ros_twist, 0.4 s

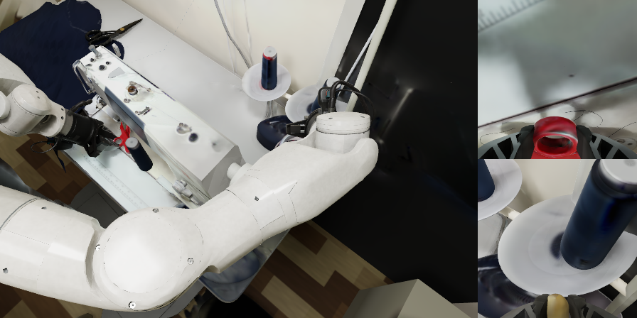R 566 -450 200, 58 38 -72, 63 -77 10, 14. L 267 -16 29, 45 -21 -87, 42 91 0, 26. Camera 153 -562 789, 35 28 -89, 64 -77 1

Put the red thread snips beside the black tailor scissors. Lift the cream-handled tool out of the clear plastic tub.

right_twist: {linear: {x: 0.009, y: 0.012, z: 0.128}, angular: {x: 0.00, y: 0.00, z: 0.00}}
right_gripper: {position: 0.000}
left_twist: {linear: {x: -0.043, y: 0.208, z: 0.016}, angular: {x: -0.01, y: 0.17, z: -0.50}}
left_gripper: {position: 0.015}
